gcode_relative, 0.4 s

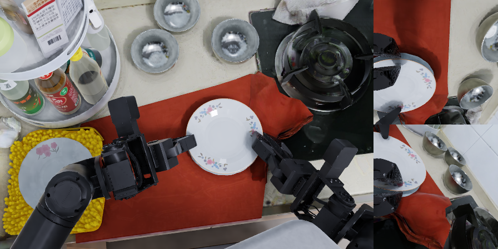R 388 -131 43, 79 30 -53, -6 -83 -55, 14. L 401 28 44, 37 -54 -76, -6 -83 56, 12. Camera 158 64 1044, 27 -4 -96, -13 -99 0

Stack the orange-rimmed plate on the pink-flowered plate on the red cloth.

T1 G91 G1 X-2.0 Y1.8 Z-3.6 A0.1 B0.0 C0.1 S26.7
T2 G91 G1 X1.9 Y1.7 Z-0.8 A-0.4 B-0.3 C0.0 S24.3
